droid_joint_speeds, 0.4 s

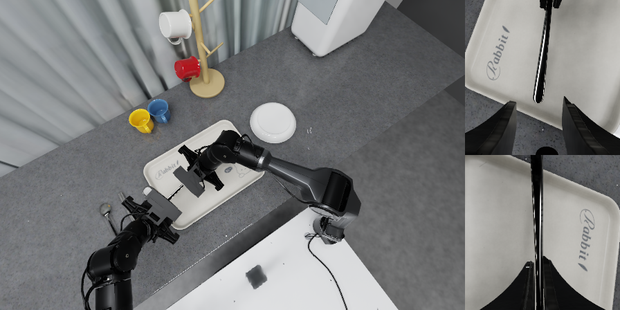R joints 34 107 -102 21 62 -80, 373 4 106, 20 51 -84, 92 21 34, 5. L joints -21 84 -77 -21 54 64, 333 118 135, 42 -36 -83, -90 -29 -32, 39. Camera 155 -4 760, 29 -20 -93, -56 -83 0

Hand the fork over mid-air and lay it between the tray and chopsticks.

[-0.01, 0.01, -0.01, 0.01, 0.00, -0.01, 1.00, -0.05, 0.10, 0.05, -0.03, -0.16, 0.05, 0.61]
